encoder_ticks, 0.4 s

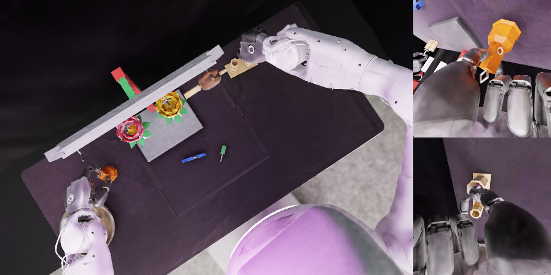R joints 111 -43 -44 72 -126 0 13, 581 -312 120, 29 -41 -86, -80 -60 2, 11, tips -46 -84 192, -44 -103 192, -27 -77 97, -7 -80 91, 11 -88 81. L joints 62 -61 12 73 -80 -3 4, 535 319 87, 17 -47 -87, 95 32 1, 19, tips -46 81 191, -46 109 192, -27 77 97, -6 80 92, 12 87 83. Camera 379 24 1045, 6 -5 -100, -58 -81 0
3312,1557,1550,2864,611,2048,2201,11,-46,-84,192,-44,-103,192,-27,-77,97,-7,-80,91,11,-88,81,2755,1355,2180,2884,1133,2013,2088,19,-46,81,191,-46,109,192,-27,77,97,-6,80,92,12,87,83

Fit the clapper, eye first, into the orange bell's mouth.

3342,1546,1552,2881,612,2065,2219,0,-46,-84,192,-44,-103,192,-27,-77,97,-7,-80,91,11,-88,81,2751,1322,2179,2959,1132,2007,2056,0,-46,81,191,-46,109,192,-27,77,97,-6,80,92,12,87,83
